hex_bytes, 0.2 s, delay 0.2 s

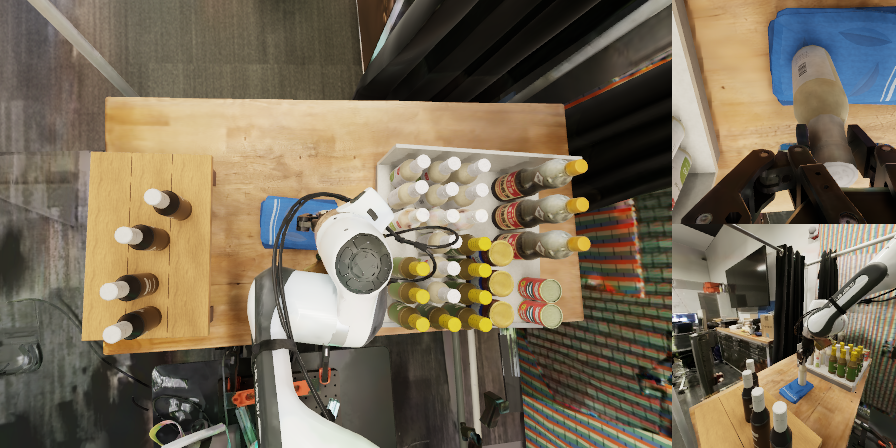R 88 758 78, 0 97 24, -100 -2 4, 29. Camera 912, 13 99 9, 99 -14 0

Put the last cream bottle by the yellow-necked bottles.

7F1773721800800800FE8
